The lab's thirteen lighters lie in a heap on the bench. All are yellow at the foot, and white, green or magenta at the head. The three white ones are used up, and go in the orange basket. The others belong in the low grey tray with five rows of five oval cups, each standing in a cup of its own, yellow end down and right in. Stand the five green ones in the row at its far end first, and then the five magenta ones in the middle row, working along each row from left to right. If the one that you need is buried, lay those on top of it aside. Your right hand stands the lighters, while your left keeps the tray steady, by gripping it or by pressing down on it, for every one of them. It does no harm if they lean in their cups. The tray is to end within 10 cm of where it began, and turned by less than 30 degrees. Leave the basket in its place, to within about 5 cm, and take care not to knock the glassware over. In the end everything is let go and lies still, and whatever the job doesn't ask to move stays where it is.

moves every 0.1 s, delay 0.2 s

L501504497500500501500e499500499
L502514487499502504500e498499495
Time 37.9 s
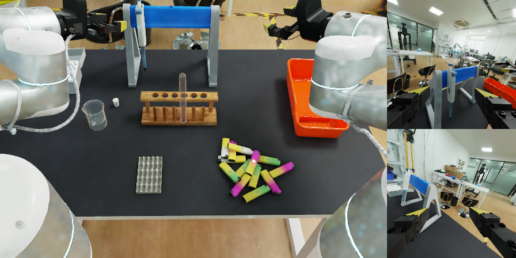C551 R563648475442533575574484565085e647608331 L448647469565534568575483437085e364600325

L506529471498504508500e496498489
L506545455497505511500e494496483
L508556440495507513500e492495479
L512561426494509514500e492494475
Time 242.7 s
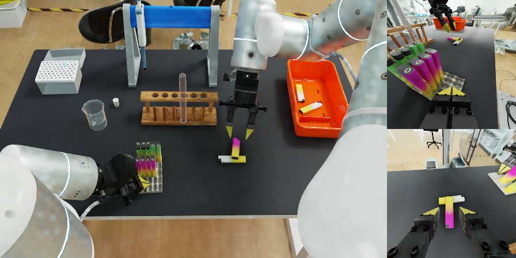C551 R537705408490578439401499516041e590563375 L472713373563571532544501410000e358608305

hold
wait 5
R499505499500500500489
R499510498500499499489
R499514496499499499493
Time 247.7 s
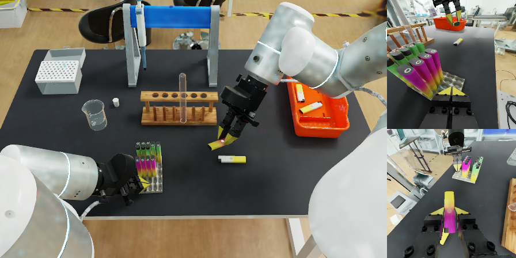C551 R523695396453574452451524584020e613559360 L472713373563571532544501410000e358608305

R492493483489520499490e521505484
R495495486491515500490e516504488
R497497490494509500490e510503492
R499499495497504500490e504502496
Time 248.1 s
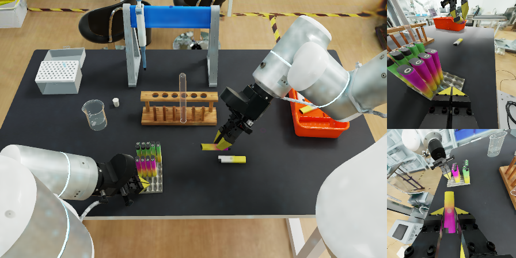C551 R520692390440568457481540590020e621561354 L472713373563571532544501410000e358608305

hold
hold
hold
hold
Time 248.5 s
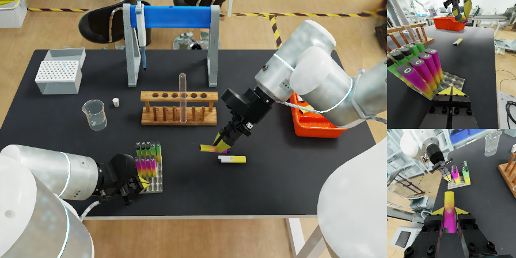C551 R519691388438566458486543589020e623561352 L472713373563571532544501410000e358608305

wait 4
Re500500500
R499501500499502499490e501501500
R497501501498504499490e502503500
R495502500496506499490e502505501
R494502501494509498490e503507501
R492503500493510497490e503509501
R490503499491511497490e504510502
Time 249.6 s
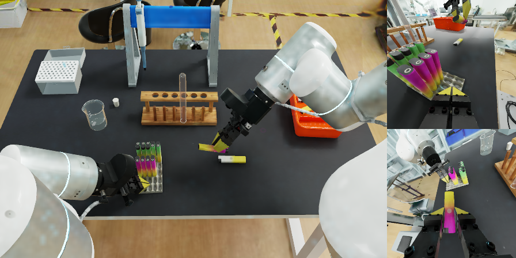C551 R518691389436566460494547588020e624563352 L472713373563571532544501410000e358608305

R489504499490513497490e504512502
R488505500489514496490e504513502
R487504498487515496490e504514503
R486504499486516497490e504515503
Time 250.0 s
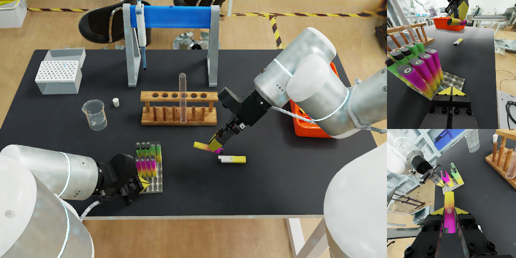C551 R514693390432564464512558580020e626567352 L472713373563571532544501410000e358608305

R485505499485518497490e504516503
R485506498484518496490e504517503
R484505496483518496490e504518503
R484505497482519496490e504519503
